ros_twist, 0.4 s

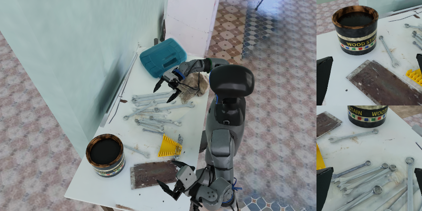R 276 -113 161, 47 78 -40, 87 -49 6, 82. L 165 268 226, 89 -40 -24, -41 -91 0, 82. Camera 121 562 980, 15 -59 -79, -97 -24 0

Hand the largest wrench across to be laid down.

right_twist: {linear: {x: 0.022, y: -0.082, z: -0.069}, angular: {x: -0.19, y: 0.37, z: -0.49}}
right_gripper: {position: 0.082}
left_twist: {linear: {x: 0.000, y: 0.000, z: 0.000}, angular: {x: 0.00, y: 0.00, z: 0.00}}
left_gripper: {position: 0.082}
